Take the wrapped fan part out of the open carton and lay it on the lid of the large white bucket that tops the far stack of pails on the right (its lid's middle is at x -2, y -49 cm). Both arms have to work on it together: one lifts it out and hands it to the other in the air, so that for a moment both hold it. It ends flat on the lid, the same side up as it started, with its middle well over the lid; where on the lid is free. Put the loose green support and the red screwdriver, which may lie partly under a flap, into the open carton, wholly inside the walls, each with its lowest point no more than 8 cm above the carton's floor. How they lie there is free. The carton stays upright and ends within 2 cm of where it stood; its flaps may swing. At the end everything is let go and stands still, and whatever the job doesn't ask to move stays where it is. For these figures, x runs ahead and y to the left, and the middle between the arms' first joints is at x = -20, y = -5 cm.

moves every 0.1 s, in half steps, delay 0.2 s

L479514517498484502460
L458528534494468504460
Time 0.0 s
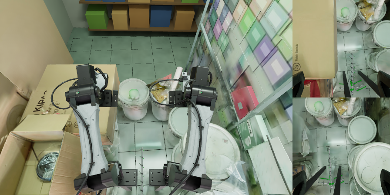C557 R540652346501587548600499500098 L453651346501587550600500498098

L460528530494470502479
L450534529492462504500
L440532533496456506500
L428538538495448510500
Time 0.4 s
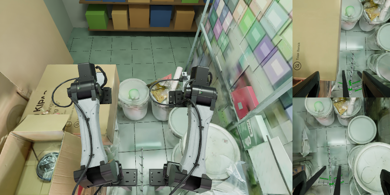C557 R540652346501587548600499500098 L450655350496588547600500508057

L422546535493442510500
L420546531495440510500
L420542527499440512500
L420542523499440514500
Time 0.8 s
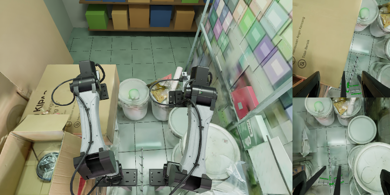C557 R540652346501587548600499500098 L441662357483589542595504530056

L421544521501440514500
L419544519503438514500
L419544515503438516500
L421542511505440518500
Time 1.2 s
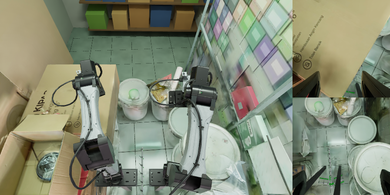C557 R540652346501587548600499500098 L431669362468588535584509554056

L421542509505440518500
L422542503507440520500
L424540503509440523500
L426540500511442525500
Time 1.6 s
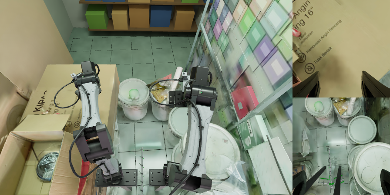C557 R540652346501587548600499500098 L421677366453585526565513575056

L426538498513442525500
L426538492512444527500
L428538490512444529500
L433538486514446529500
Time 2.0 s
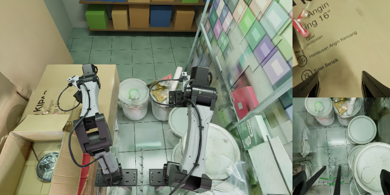C557 R540652346501587548600499500098 L411685369440578517542513590056

L435536484516446531500
L435534480514446531500
L433532478514446531500
L429528478514444529500
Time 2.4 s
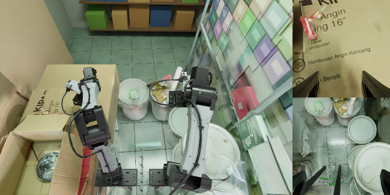C557 R540652346501587548600499500098 L403692369429570506518510598056

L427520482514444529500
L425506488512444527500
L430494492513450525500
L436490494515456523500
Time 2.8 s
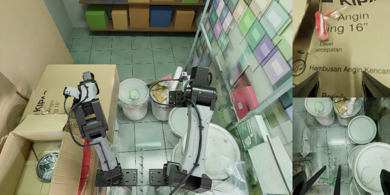C557 R540652346501587548600499500098 L394702365423563487491510599056

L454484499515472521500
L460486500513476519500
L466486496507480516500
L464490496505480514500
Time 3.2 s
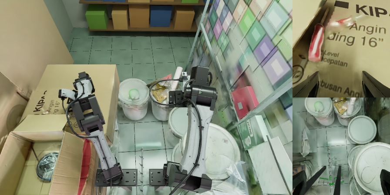C557 R540652346501587548600499500098 L387703363424559474472507596056

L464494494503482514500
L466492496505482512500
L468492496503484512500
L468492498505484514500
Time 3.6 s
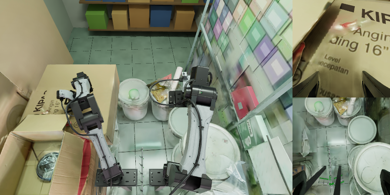C557 R540652346501587548600499500098 L384704362425557468464505593056

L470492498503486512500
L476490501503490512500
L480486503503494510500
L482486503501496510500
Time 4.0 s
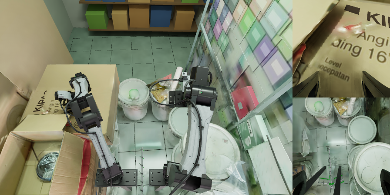C557 R540652346501587548600499500098 L382705361426556463458505591056

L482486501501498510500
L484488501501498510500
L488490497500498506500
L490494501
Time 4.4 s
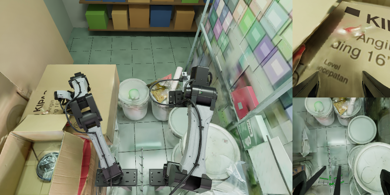C557 R540652346501587548600499500098 L381704361426555462457503590056

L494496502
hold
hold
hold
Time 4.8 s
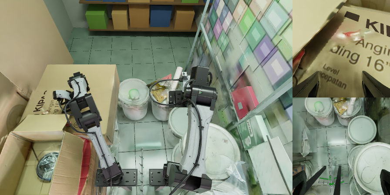C557 R540652346501587548600499500098 L380703361425553462456502590056

L526502504498510506488
L552504505495520510488
L578502497489528513494
L594476504491536515500
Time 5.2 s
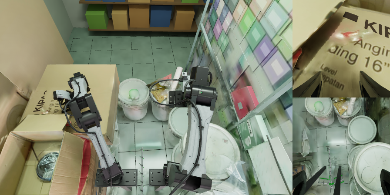C557 R540652346501587548600499500098 L380706361423552463456500590047

L583460491493534518500
L568460472493530518500
L551470449491526515500
L542476438487522513500
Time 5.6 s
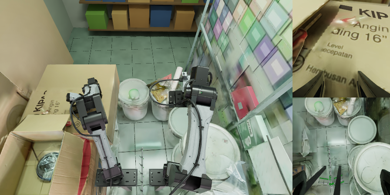C557 R540652346501587548600499500098 L393708361414545475471499596044

L531478454486516507500
L527480457488516507500
L526484461494516508500
L529484456490516507500
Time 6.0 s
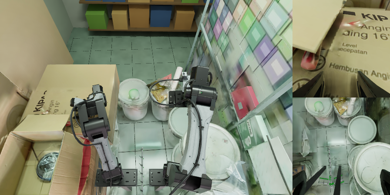C557 R540652346501588548600499500098 L397707354410539481479499598044

L524482469490514505500
L522484473492512504500
L522486475494512504500
L521488477494512502500
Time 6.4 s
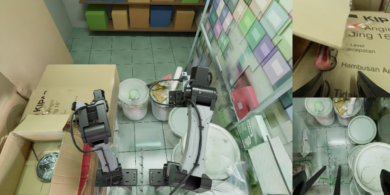C557 R540652346501588548600499500098 L399707349407535485484499599044

L521488479494512502500
L519490479494510502500
L519490479494510504500
L519490479496510504500
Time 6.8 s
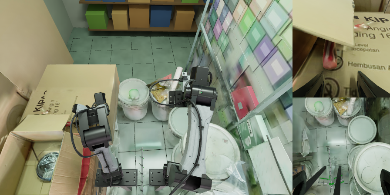C557 R540652346501588548600499500098 L400707345406533488488500599044

L519490485496508502500
L517490489496508500500
L514490495498506500500
L514490495498506500500
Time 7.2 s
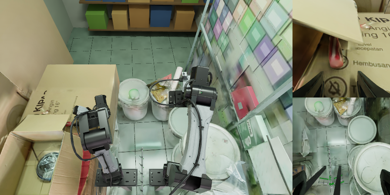C557 R540652346501588548600499500098 L401707343406531490489500599044

L512490495498506500500
L512490495498506500500
L510494497
L506498500
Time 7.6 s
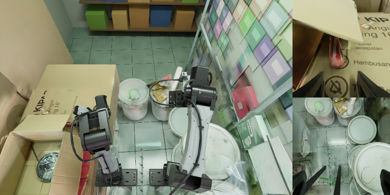C557 R540652346501588548600499500098 L402706343405531491491501600044

hold
hold
hold
hold
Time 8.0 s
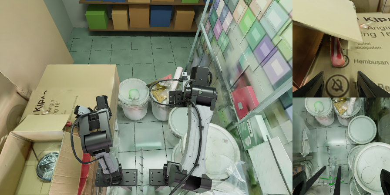C557 R540652346501588548600499500098 L403705342405531492492502600044

hold
L480506497
L458514492500498500500
L447520485494498498500
L443528481486498493500
L455530485483500491500
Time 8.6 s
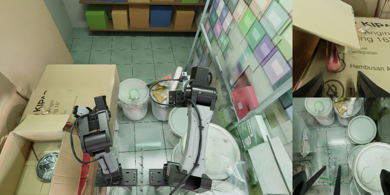C557 R540652346501588548600499500098 L400704343404529493492495600044

L463534488483502491500
L466534492486504491500
L467534490486504491500
L476534493487502489500
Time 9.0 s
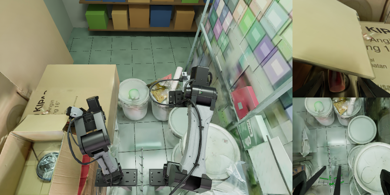C557 R540652346501588548600499500098 L393704342404528492490495599044

L484532493486502491500
L490528497490502491493
L490526497492502494493
L490526497494500494486
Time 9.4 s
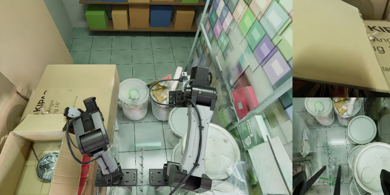C557 R540652346501588548600499500098 L390705341405529492491499600043

L492526498494500494486
L494522498496500494486
L496512502498500496486
L496510502500500496493
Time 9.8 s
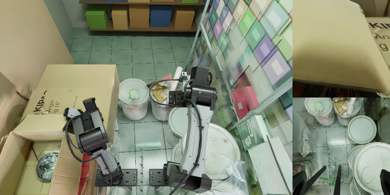C557 R540652346501588548600499500098 L390707340405530491491501600026

L496510502500500496493
L498510502500502498493
L500508502
L500508500
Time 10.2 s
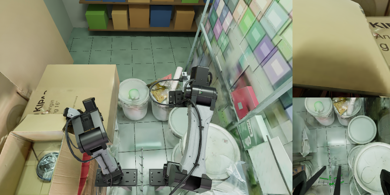C557 R540652346501588548600499500098 L389707340405530490490501600025

L502508500
L518506507
L533504514498506498490
L543502525500506498490
L552502533502508498490
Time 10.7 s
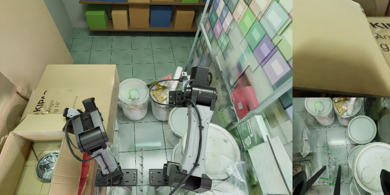C557 R540652346501588548600499500098 L389707340405530490490501599025

L555504553504512498490
L554504573508514496490
L547504587508514496490
L544506599514516495490
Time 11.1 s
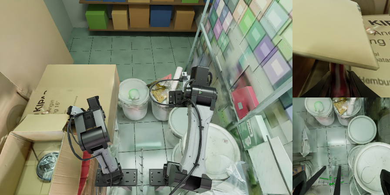C557 R540652346501588548600499500098 L394707342405529488489506599025

L540506597516516493490
L539506588515516491490
L535506578515514491490
L532508562514512493490
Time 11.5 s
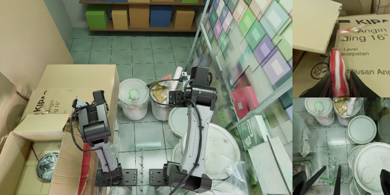C557 R540652346501588548600499500098 L397706352405528490491508599025

L531508556512512493490
L531508554510512493490
L531506554510512493490
L533506554510514493490
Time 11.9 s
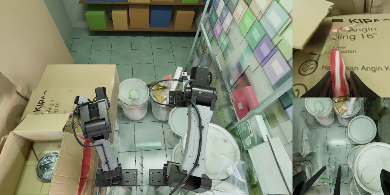C557 R540652346501588548600499500098 L398707358405529491492506600025

L531506550510512493490
L531506550508512492490
L531506552508512492490
L531506546510512493490
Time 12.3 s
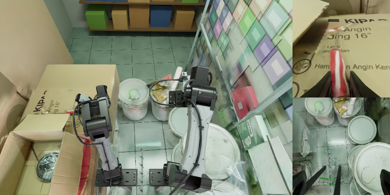C557 R540652346501588548600499500098 L399706361405529492493506600025

L530506540510512493490
L528506534508512492490
L528506532508512492490
L528504532508512492490
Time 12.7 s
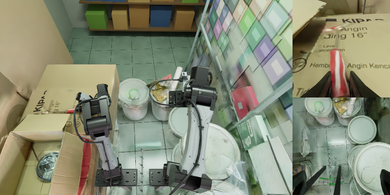C557 R540652346501588548600499500098 L399707363405529492494505600025

L528504532508512492490
L524506529508510492490
L517508521506508492490
L509508513504506494490
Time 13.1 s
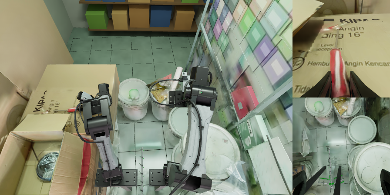C557 R540652346501588548600499500098 L401706365405529495496504600025

L506508506502504494490
L504508502
L502506500
L502506500
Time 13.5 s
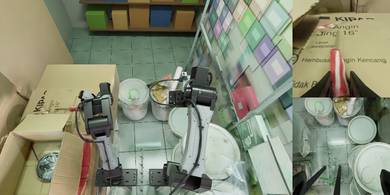C557 R540652346501588548600499500098 L403706367405531498498501600025

L502506500
L502506500
L502506498
L502506498
L502506498
L502506498
L502506498
L502506500
L502506498498502498540
L502506498498502498540
L495494490496496504536
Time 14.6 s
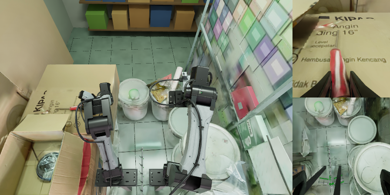C557 R540652346501588548600499500098 L403708368406533499499501600034

L487484481493492512515
L487484481495492512507
L487484485495494510500
L489486485495494510500
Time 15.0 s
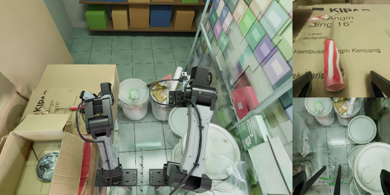C557 R540652346501588548600499500098 L405709369407537502502499600077

L491486487495494510500
L495458488496494502500
L499434490496494492500
L494408494503496480500
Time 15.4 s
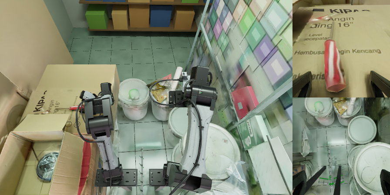C557 R540652346501588548600499500098 L405709369407536501502502600078

L488388503520494475500
L466370492530490466500
L454366473530488460500
L455372451527488454500
